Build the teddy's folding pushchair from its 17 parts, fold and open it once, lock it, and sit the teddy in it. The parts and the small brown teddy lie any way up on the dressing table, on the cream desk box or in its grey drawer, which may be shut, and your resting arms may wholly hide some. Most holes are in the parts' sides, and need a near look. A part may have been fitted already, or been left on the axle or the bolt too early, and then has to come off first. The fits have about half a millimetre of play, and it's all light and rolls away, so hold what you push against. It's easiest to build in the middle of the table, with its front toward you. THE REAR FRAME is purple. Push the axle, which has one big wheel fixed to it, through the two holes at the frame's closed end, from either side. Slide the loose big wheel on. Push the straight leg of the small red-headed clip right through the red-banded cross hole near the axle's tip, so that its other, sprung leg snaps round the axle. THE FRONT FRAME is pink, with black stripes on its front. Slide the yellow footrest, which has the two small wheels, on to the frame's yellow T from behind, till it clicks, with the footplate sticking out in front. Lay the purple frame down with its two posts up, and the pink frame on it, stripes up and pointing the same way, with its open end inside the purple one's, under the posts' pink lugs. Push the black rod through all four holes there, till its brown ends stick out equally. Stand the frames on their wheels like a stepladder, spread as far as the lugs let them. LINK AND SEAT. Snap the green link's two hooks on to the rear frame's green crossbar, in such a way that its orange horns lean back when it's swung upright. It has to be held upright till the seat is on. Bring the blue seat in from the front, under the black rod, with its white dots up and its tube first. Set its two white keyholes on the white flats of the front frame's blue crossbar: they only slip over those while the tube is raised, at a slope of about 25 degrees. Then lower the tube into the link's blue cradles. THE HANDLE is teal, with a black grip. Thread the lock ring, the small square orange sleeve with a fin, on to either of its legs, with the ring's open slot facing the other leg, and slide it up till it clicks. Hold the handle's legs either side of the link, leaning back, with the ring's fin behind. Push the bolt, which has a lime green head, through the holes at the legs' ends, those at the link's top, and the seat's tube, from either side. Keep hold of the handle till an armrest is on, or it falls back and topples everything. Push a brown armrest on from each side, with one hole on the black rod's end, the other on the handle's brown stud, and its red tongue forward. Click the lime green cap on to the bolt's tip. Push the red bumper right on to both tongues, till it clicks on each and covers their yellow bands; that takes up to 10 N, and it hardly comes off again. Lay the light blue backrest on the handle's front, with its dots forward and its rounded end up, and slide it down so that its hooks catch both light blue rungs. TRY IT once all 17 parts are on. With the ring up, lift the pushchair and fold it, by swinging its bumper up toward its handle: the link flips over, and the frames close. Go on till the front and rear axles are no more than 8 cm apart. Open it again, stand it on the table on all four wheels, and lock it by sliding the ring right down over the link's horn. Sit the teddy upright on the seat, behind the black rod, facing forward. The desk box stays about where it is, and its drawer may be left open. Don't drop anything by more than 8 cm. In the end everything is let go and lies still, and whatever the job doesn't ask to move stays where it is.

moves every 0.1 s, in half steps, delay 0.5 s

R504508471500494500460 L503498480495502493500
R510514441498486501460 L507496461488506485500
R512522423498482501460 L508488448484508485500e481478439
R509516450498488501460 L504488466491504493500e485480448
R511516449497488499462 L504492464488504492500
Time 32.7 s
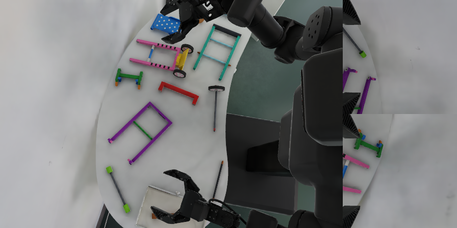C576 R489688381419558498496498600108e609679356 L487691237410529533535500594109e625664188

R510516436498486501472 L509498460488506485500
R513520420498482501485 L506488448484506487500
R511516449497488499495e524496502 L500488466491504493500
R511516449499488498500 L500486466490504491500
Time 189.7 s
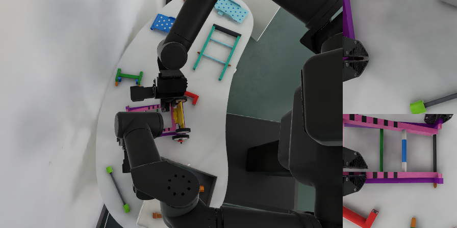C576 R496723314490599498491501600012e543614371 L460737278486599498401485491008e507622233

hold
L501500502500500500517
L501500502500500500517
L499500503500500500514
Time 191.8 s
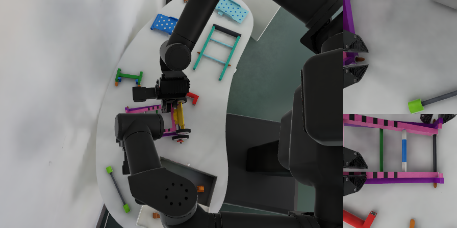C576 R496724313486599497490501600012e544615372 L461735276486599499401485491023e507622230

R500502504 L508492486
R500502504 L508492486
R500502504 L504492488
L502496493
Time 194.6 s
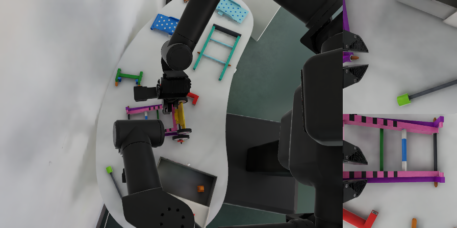C576 R497725314486599498491501600028e545615373 L462729271486599499401486491023e505618221

R468512551501466502500
R472514551501466502500
R470514550501466502500
R473512547500466500500
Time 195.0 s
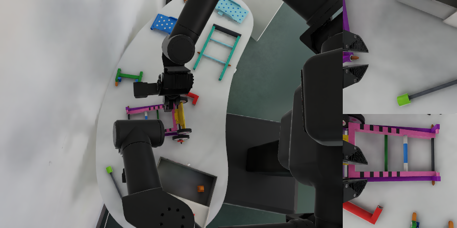C576 R498715314487599497488501599028e546611375 L462729271486599499401486491023e505618221

R471512547503466501500
R473514547503466501500
R476514545500466500500
R477514547500466500500
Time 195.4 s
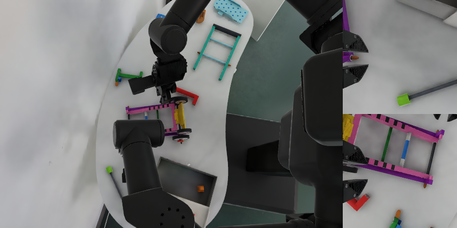C576 R492716322487599492463502593028e546608375 L462729271486599499401486491023e505618221

R475514548501466502500
R475514548501466502500
R476514550503466501500
R477516552503466501500
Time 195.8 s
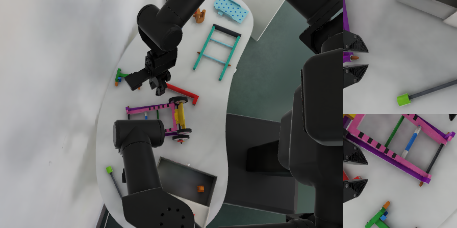C576 R487719331488599489440502580028e546607375 L462729271486599499401486491023e505618221

R478516549502464499500
R479516551502464499500
R477516547501468502500
R483516541500474500500
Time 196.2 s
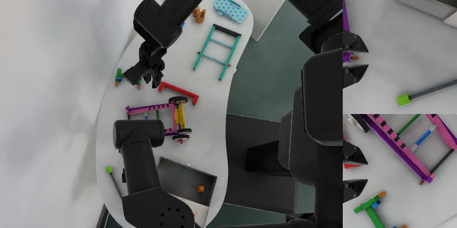C576 R481721339490598485422502562028e546606375 L462729271486599499401486491023e505618221

R491516533502480499500
R495510521502490499500
R497510516502490499500
R496508517502488499500
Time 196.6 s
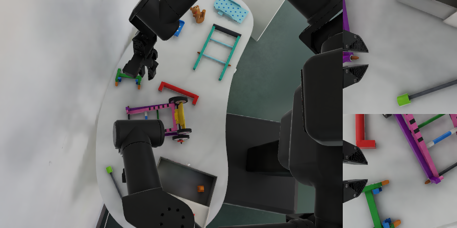C576 R475723348493598483408500539028e546607375 L462729271486599499401486491023e505618221

R496510519502488499500
R496510517500490500500
R497510516499490498500
R497508516501490497500
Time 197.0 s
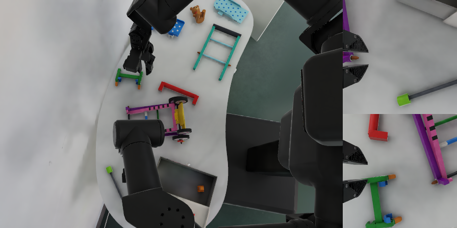C576 R473725353495598483404500528028e545609374 L462729271486599499401486491023e505618221

R499508513502492499500
R501506508
R504506505
R505504502
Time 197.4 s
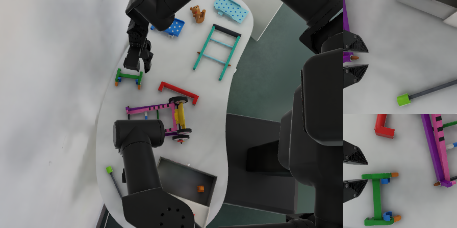C576 R471726356496598482402500520028e545611373 L462729271486599499401486491023e505618221

R505504502
R505504502
R505504502
R504504500
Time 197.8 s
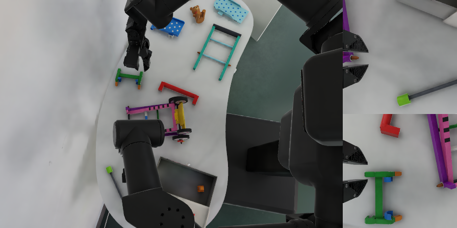C576 R470726357497598482401500516028e544613373 L462729271486599499401486491023e505618221

R504502500
hold
hold
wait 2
R497518499
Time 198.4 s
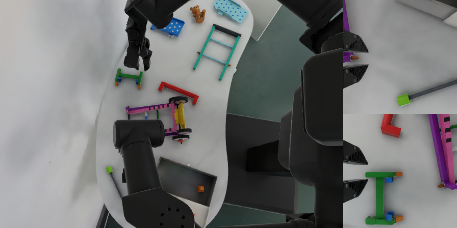C576 R470727358497598483401500515028e544613373 L462729271486599499401486491023e505618221

R497530497
R497534493502500499500
R495526491
R495520493
R496516495
R495514493
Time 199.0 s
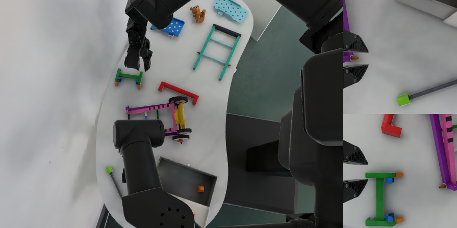C576 R471729358497598483401500515028e544614372 L462729271486599499401486491023e505618221

R495514491
R495512493
R496510495
R495506493
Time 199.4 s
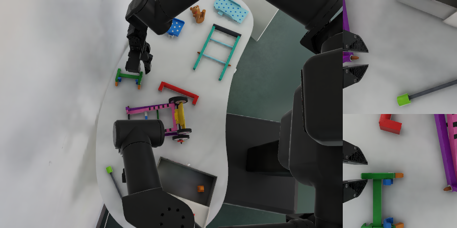C576 R471734357498599484401501515028e542618370 L462729271486599499401486491023e505618221

R495502493501500502472
R495500493501500502472
R498498494500500500481
R497498497500500500489
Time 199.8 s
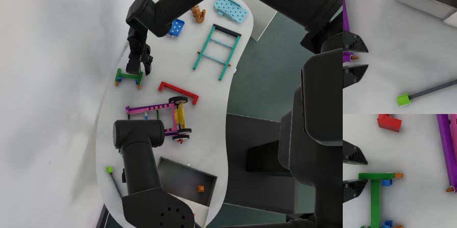C576 R471737357498599484401501515028e542620368 L462729271486599499401486491023e505618221

R497498497498500501489
R497498497498500501489
hold
hold
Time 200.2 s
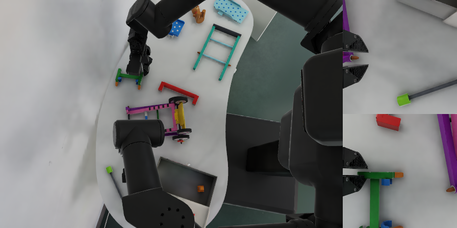C576 R470737357498599484401500515012e542621368 L462729271486599499401486491023e505618221

hold
hold
R502460499 L502458482509492495500
R504422499498502501490 L504416466516486492500
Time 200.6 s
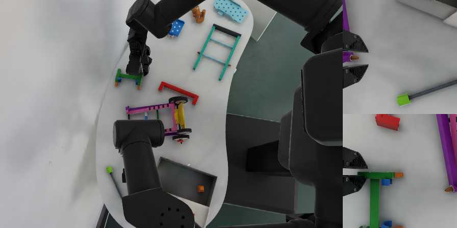C576 R470737356498599484401500515012e542619369 L462729271486599499401486491023e505617220

R511390500491508505490 L493388458521484492500
R525382499486512508490 L499390462521484492500
R533380502482512509490 L498390460521484492500
R532380501483512511490 L500390461521484492500
R537384495483514511490 L498390460521484492500e532438426
R539386483480514510490e597464559 L500392461521484492500e536440431
R545398460478516510490e597482553 L500396455522482492500
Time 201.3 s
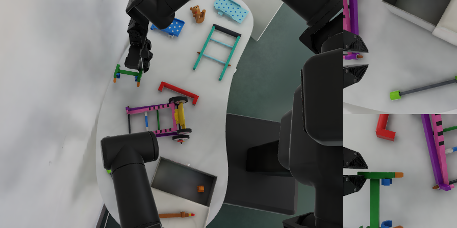C576 R473722355496598480402500519012e547609375 L463714264492599509402494481023e506609206

R547410437476518511490 L508402452524480489500
R543442426480512510490 L513428461522482492500
R532468432486508509490 L515452473519484493500
R534482432488508507490 L521466475516486492500
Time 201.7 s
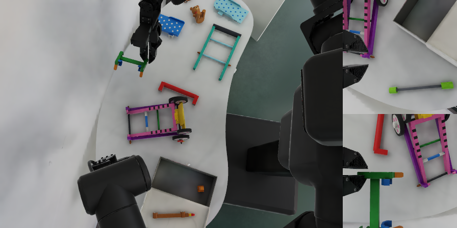C576 R482697354487593467405497530012e565596389 L465690255498597524406506468023e512598187

R523488453491504504490 L511476483511490496500
R521492454493504503490 L513484484513490495500
R523496442491508505490 L521484481514488492500
R533498428489506504490 L521482475516486492500
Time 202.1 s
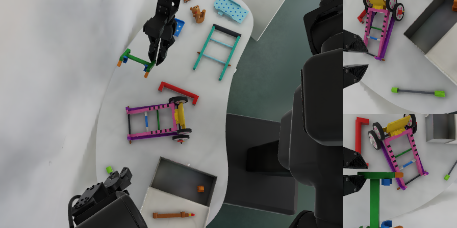C576 R489686343478588457408496540012e578594396 L467676247501593537411517459023e519594176

R525502452493502503490 L513486484511492496500
R524500455493504503490 L516492485513490495500
R525498441491508504490 L522494485516488492500
R534500427489506504490 L526496477516486492500
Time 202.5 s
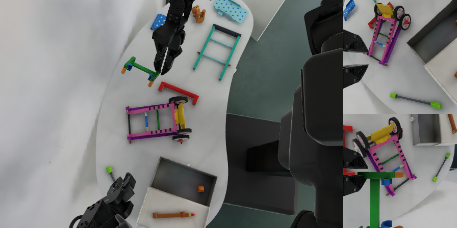C576 R493684332472584453411496545012e581595397 L471671243502589546416526453023e525595168

R524500450493502503490 L518498487511492494500
R524502450493504503490 L518500487511490494500
R520500441489508506490 L525500486516488492500
R534504425488504502490 L529504481518486491500
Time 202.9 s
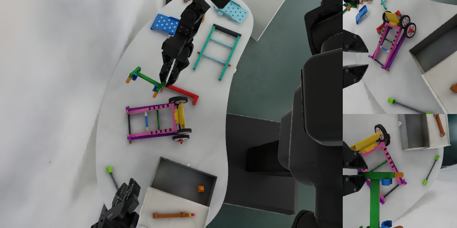C576 R498684321468580449413496549012e582597398 L475669240502583555421535450023e531598161

R524504450492502501490 L521504488511490494500
R521504447493504503490 L520506490511490494500
R519506437489508504490 L524504491514488492500
R529508423486506503490 L529508485517486489500
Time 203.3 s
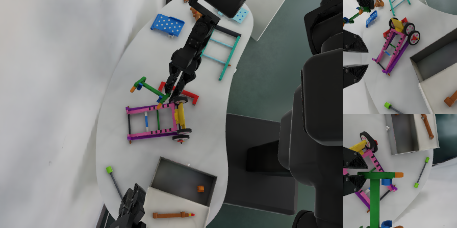C576 R502683310462575446416497554012e582598398 L479668237501577563427544448023e538601155

R521508449492504501490 L520506490512492493500
R520510445492504501490 L519506495511490494500
R511508434489508504490 L523506498514488492500
R522514421486506503490 L528510494517486489500
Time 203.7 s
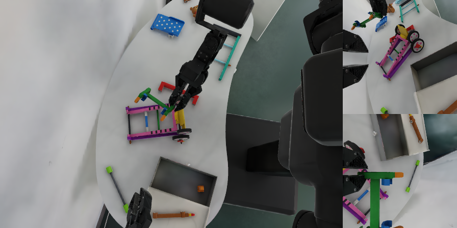C576 R505684299458570443419498558012e578600397 L483668234499571571433552447023e545605150

R518512446490502502490 L521508494512490491500
R516512447490504502490 L521508499511490494500
R506510436489508504490 L523508504514488492500
R513516422487506505490 L527512503515486490500
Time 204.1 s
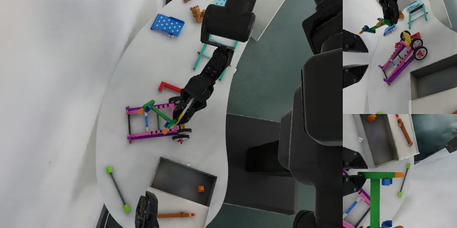C576 R507685288452565441422500563012e571604394 L487668233496563577440561447023e553609147

R510512447491504504490 L518510502510492492500
R512514446490506502490 L519510506512492493500
R502512437489510504490 L521508511516488492500
R512516429488506502490 L525514510515486490500
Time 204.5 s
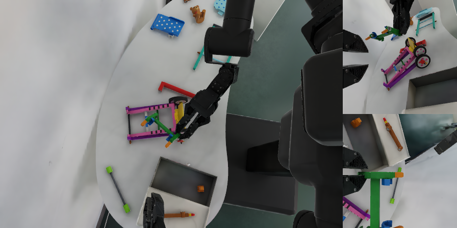C576 R509686276447559438425503566012e562610390 L492669232493555583448569449023e561613144

R508512448491504504490 L518512508510490492500
R505506474 L522514513514488491500
R503502492 L524514519517486489500
L530518517515488490500e539522500
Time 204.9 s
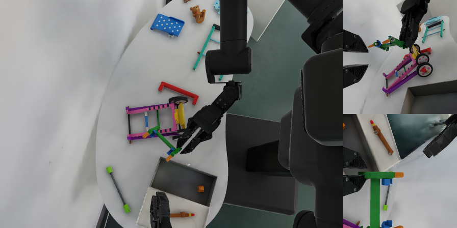C576 R510688264442552437429505570012e554619382 L495670233489547587455576453023e567615143

L519510510509494495500e524518502
L511504511509494496500
L508504510509492496500
L514508510509492495500
